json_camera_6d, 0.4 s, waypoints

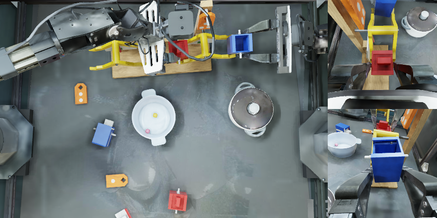R 187 -155 720, -97 5 24, -8 -99 -10, 40. L 25 -144 714, 58 4 81, 8 99 -11, 40. Camera 857, -1 -12 -99
{"right": {"position": [0.187, -0.155, 0.720], "rotation": [-0.236, 0.115, -0.965, -0.075, -0.992, -0.100], "gripper": 0.040}, "left": {"position": [0.025, -0.144, 0.714], "rotation": [0.810, -0.131, -0.571, 0.082, 0.990, -0.112], "gripper": 0.040}}

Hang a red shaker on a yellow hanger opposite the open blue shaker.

{"right": {"position": [0.187, -0.152, 0.724], "rotation": [-0.236, 0.075, -0.969, -0.083, -0.995, -0.057], "gripper": 0.000}, "left": {"position": [0.025, -0.144, 0.714], "rotation": [0.810, -0.128, -0.573, 0.077, 0.991, -0.113], "gripper": 0.000}}
